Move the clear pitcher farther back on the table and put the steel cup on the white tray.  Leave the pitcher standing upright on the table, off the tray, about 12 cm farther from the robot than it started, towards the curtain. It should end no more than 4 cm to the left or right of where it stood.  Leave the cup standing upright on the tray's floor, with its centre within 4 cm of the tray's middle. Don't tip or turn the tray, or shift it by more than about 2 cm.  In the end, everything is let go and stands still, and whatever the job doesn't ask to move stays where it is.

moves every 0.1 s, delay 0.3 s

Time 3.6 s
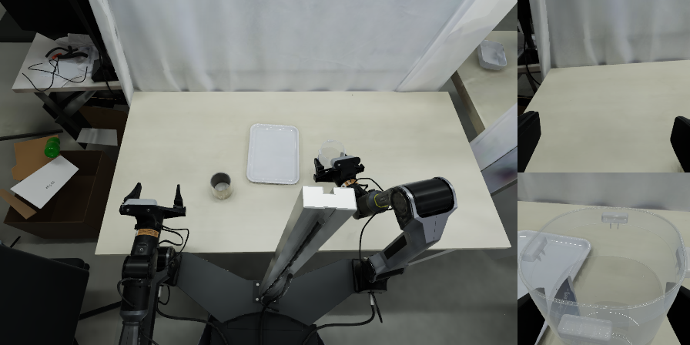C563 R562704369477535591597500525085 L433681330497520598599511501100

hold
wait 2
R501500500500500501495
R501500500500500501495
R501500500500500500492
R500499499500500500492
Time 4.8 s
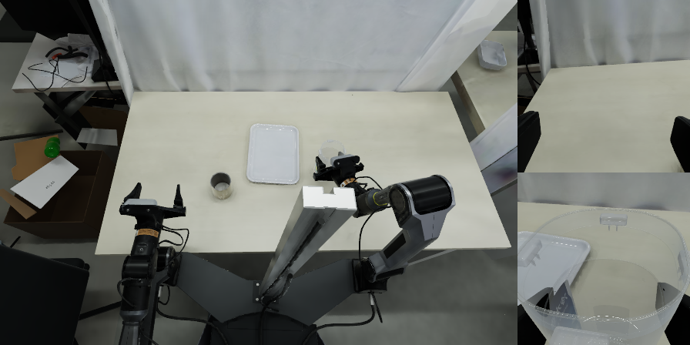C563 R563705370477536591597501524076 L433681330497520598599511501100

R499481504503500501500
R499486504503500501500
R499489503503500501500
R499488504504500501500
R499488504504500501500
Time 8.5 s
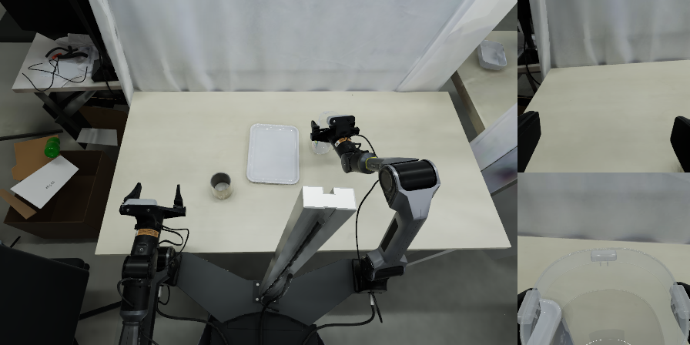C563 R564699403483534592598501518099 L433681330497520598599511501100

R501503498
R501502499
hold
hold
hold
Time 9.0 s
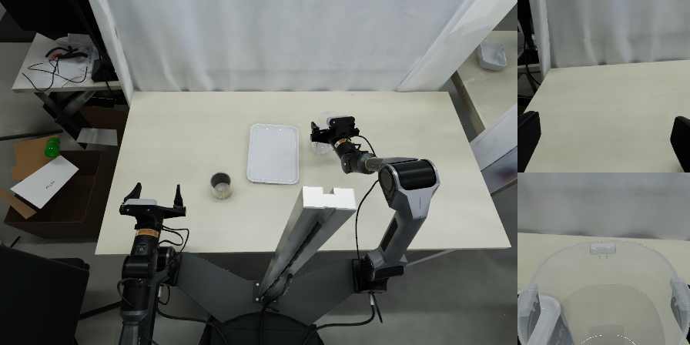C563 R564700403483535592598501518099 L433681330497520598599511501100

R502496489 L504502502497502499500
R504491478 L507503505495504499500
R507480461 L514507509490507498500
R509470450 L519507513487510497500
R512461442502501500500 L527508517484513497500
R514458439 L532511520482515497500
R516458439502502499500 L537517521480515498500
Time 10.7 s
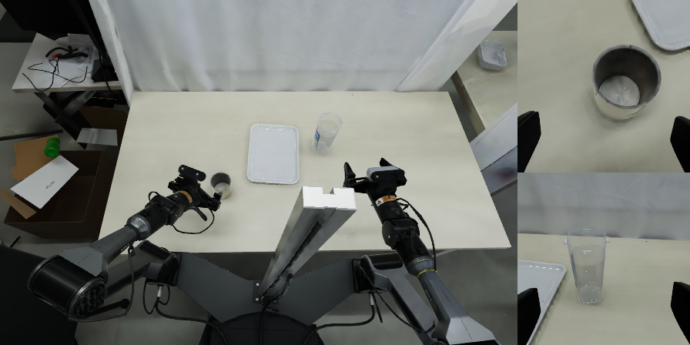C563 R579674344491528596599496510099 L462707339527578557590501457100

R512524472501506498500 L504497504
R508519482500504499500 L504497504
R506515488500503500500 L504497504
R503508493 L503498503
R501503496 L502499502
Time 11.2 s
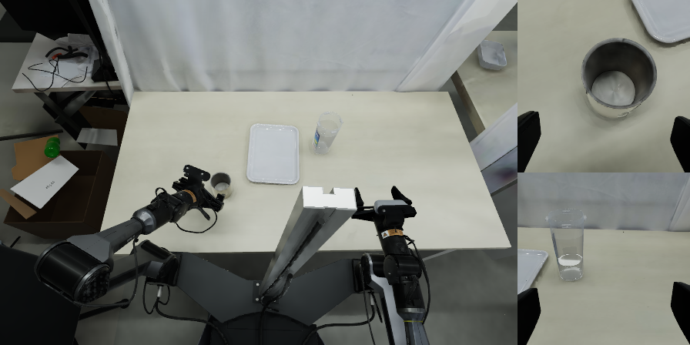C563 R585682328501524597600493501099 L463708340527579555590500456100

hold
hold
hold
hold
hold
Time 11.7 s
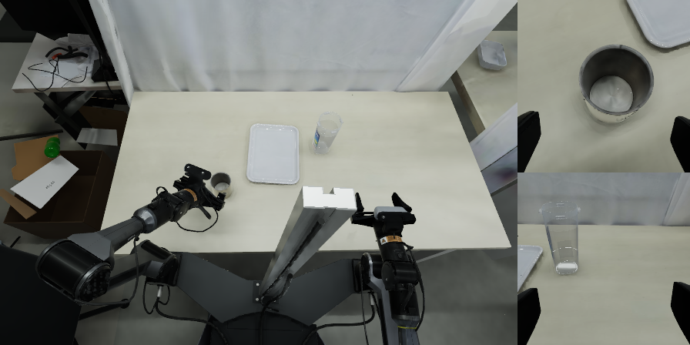C563 R586685326503524597600494498099 L464708340528579555589500455100

hold
hold
hold
L503505504
L506510509500501500500
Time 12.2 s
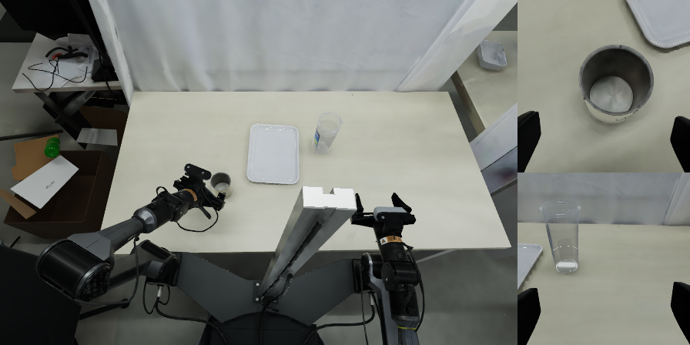C563 R586685326503525597600493499099 L464708340528579555589500455100

L511518515
L514522519500502500500
L513523520
L512522520
L510518517501501500489
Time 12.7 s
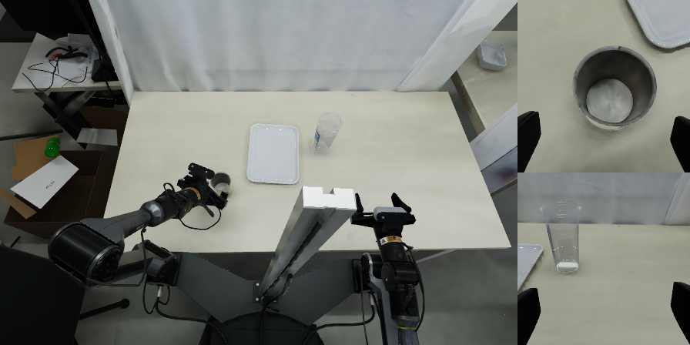C563 R586685326503525597600493499099 L466712343528579554589500455100

L508515514501501500489
L505510510501501500480
L504507506501500500485
L502503503501500500493
hold
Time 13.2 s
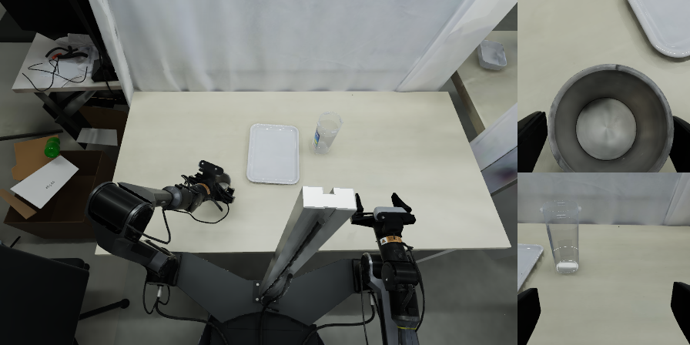C563 R586685326503524597600493499099 L471721350528580554588500453086

hold
hold
hold
L500500500500500500495
L500500500500500500495
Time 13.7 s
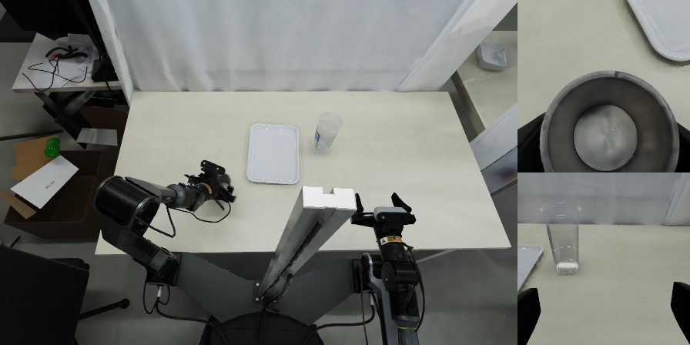C563 R586685326503524597600493499099 L472722351529579554588500453076

L500500500500500500492
L500500500500500500492
L499495500500500500492
L499490500500500500495
L499479500500500500495
L500468501500500500506
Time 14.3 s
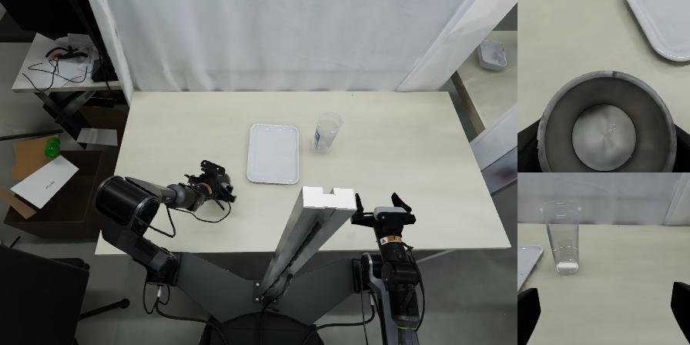C563 R586685326503524597600493499099 L472722351529579554588500453070

L500474501
L499485500
L498495499
L498497500
L499496500
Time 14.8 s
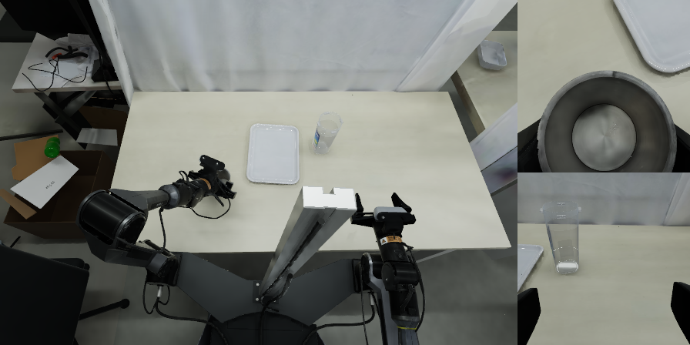C563 R586685326503524597600493499099 L472715351529579554588500453070

L499496500
L500497501
hold
hold
hold
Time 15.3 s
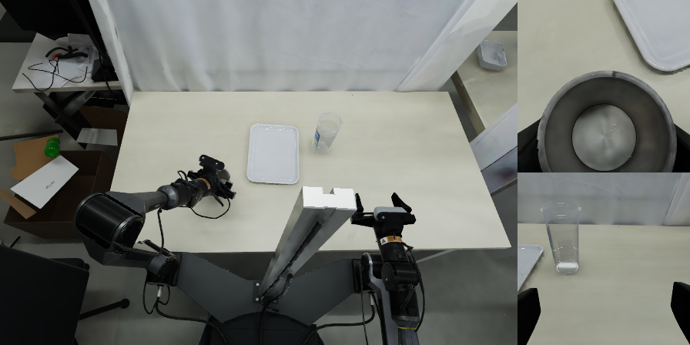C563 R586685326503524597600493499099 L472714351529579554588500453070

hold
L506499506500501500500
L513497512500502499500
L524495521500504499500
L532496526499505500500
L542498534499506501500
L549499540499507501500
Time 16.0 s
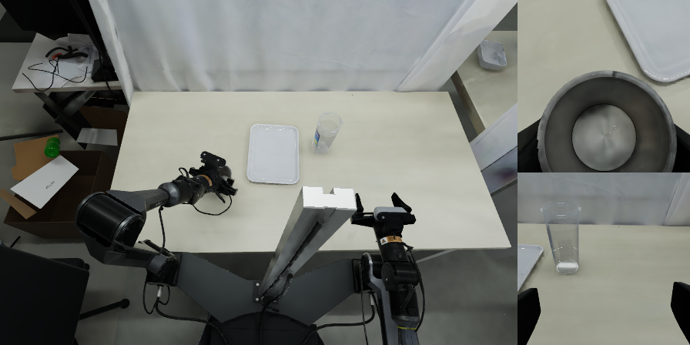C563 R586685326503524597600493499099 L474712354530578555588500452070

L553501543499507501500
L554502544499506500500
L553503543499506501500
L553504543498505501500
L547506537498504501500
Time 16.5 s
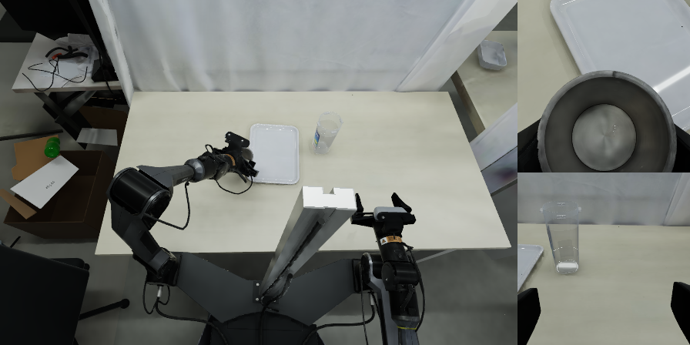C563 R586685326503524597600493499099 L493710371534578552584500446070

L541507532498503501500
L530516522498503501500
L523524515
L513527507
L508526502
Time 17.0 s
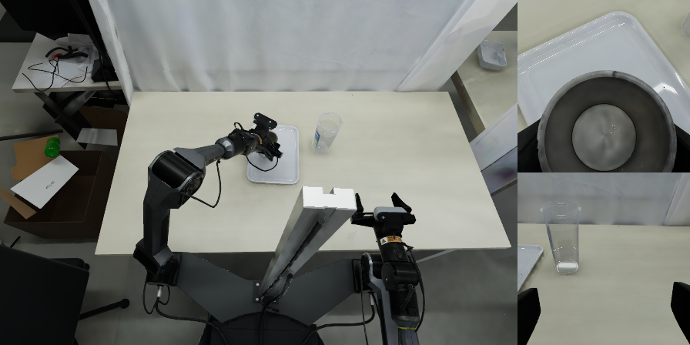C563 R586685326503524597600493499099 L513711388537578550581500441070

L505518500
L506511501
L505505501
L505504500
L504503500502501499531
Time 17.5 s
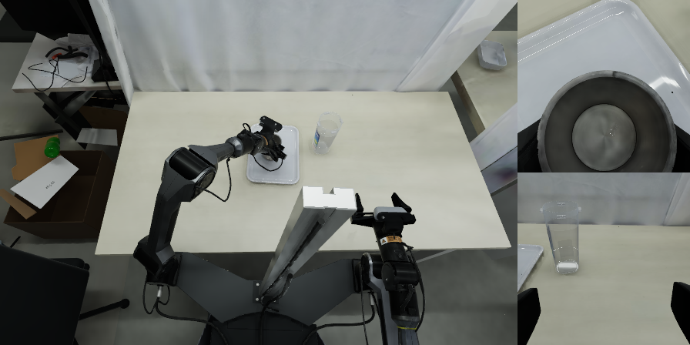C563 R586685326503524597600493499099 L516721390535581547580500440070

L504503499501501499531
L503504498501501499519
L502505497
L501505497
L501506497
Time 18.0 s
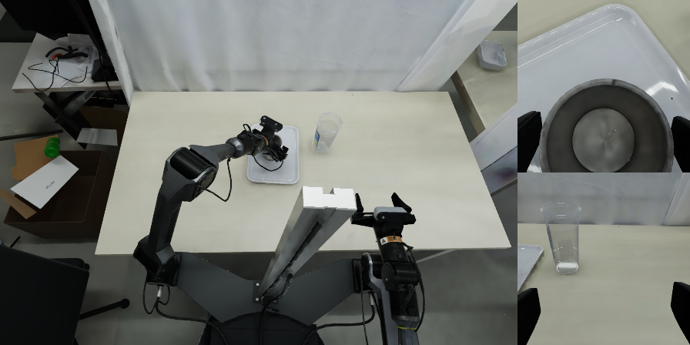C563 R586685326503524597600493499099 L517720391537579549580500440098

L500505498
L499504499
L499502499
hold
hold
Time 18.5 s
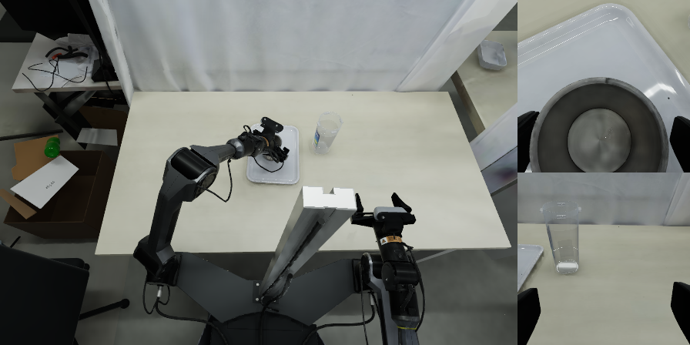C563 R586685326503524597600493499099 L518721390538579549580499439099

hold
L496492496
L493485491
L487469483500499500500
L484455478
L482448475
L481448474
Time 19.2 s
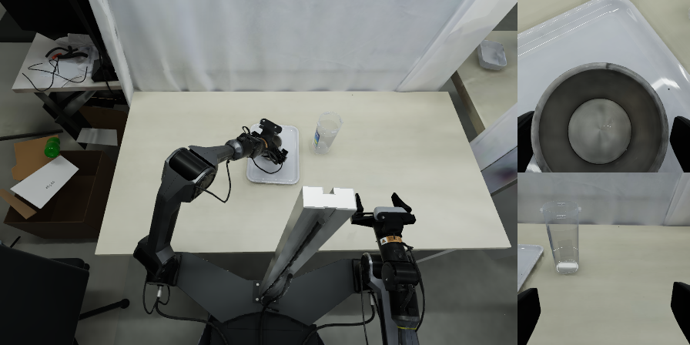C563 R586685326503524597600493499099 L516720388537580548580499439099

L484457477
L486466481
L491481488
L494491493
L496498496
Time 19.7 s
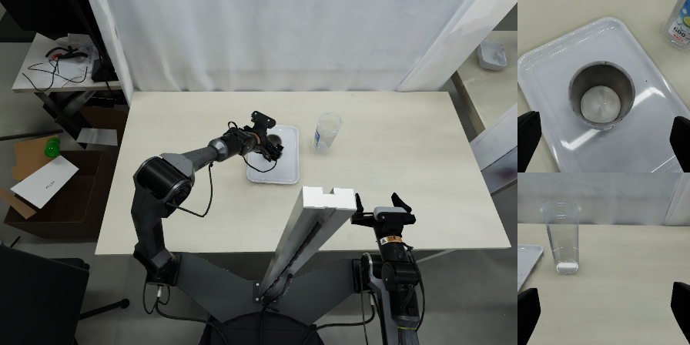C563 R586685326503524597600493499099 L510701380538578550580499440099

L497499497
L497498497
L497498497
L498498498
L499498499
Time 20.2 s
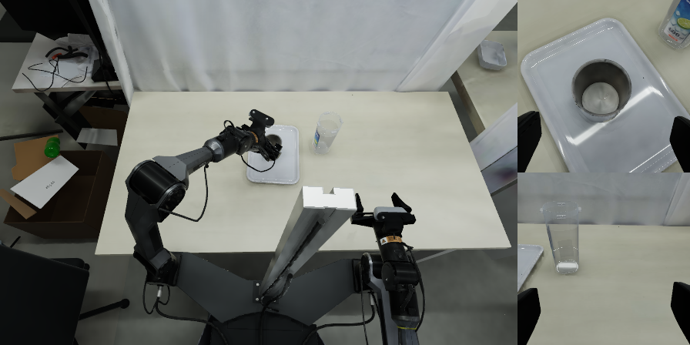C563 R586685326503524597600493499099 L509698379538578549580499440099

hold
hold
hold
hold
hold
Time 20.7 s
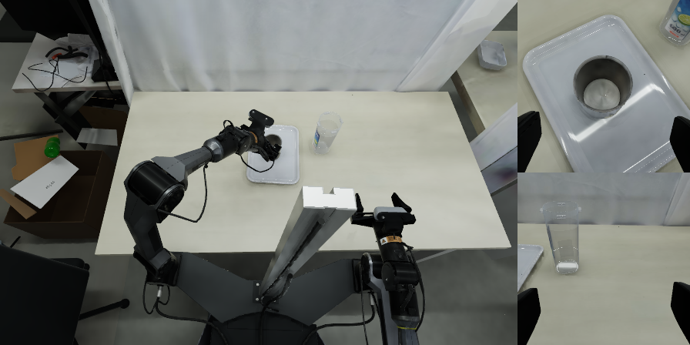C563 R586685326503524597600493499099 L508697378537579549580499440099

hold
hold
hold
hold
hold
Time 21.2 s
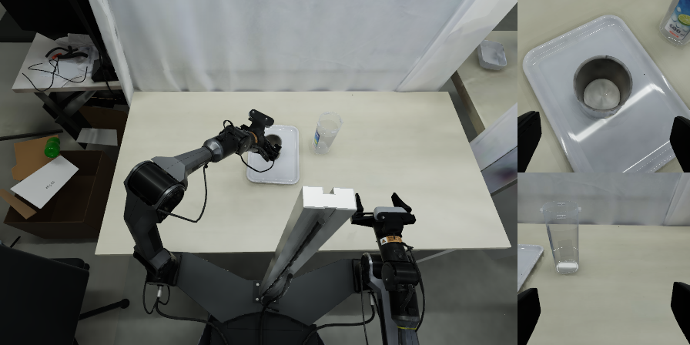C563 R586685326503524597600493499099 L508697378537579549580499440099

hold
hold
hold
hold
hold
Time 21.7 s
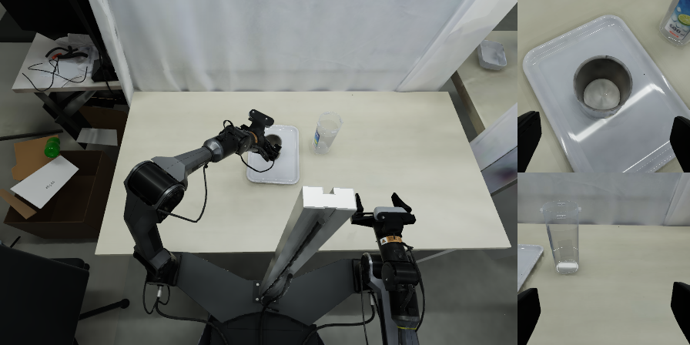C563 R586685326503524597600493499099 L508697378537579549580499440099

done
